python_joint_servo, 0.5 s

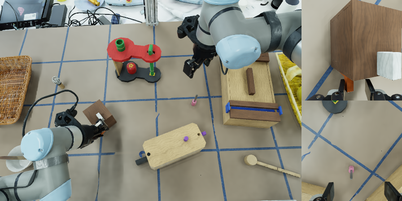R joints 98 -76 92 -108 -90 -28, 559 -159 220, 0 0 -100, 59 -81 0, 77. L joints -80 -88 -152 -12 70 -32, 388 214 70, 35 -28 -89, 54 -72 44, 34. Camera 174 -3 817, 41 3 -91, -3 -100 -4
right.servo_j([1.713, -1.328, 1.612, -1.881, -1.576, -0.492])
right.gripper.move(0.077)
left.servo_j([-1.397, -1.531, -2.649, -0.205, 1.215, -0.558])
left.gripper.move(0.034)

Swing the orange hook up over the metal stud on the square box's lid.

left.servo_j([-1.409, -1.538, -2.647, -0.191, 1.224, -0.586])
